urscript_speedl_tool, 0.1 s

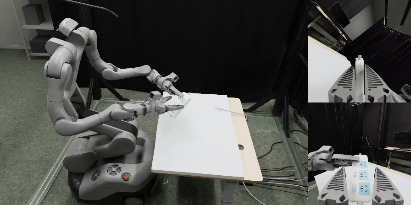R 135 879 1290, 82 18 55, 56 1 -83, 108. L 182 874 1341, 55 -1 -83, -51 -79 -33, 33. Base. Camera 1075, 0 56 83, 100 0 0

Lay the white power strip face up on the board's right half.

speedl(in_tool([-0.021, 0.000, 0.039, 0.00, 0.00, 0.00]), a=5) # right
rq_move(21) # right
speedl(in_tool([0.000, 0.000, 0.000, 0.00, 0.00, 0.00]), a=5) # left
rq_move(255) # left
set_base([0.000, 0.000, 0.00])
